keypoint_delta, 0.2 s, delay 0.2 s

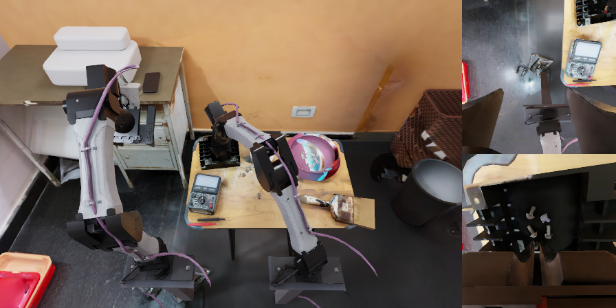R -79 878 611, -20 92 33, 98 22 -2, 7. L -284 593 457, 2 88 48, 100 1 -5, 87. Camera 905, -2 82 57, 100 3 0

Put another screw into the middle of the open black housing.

R501487499487494505506500505 L500500500500500500500500500
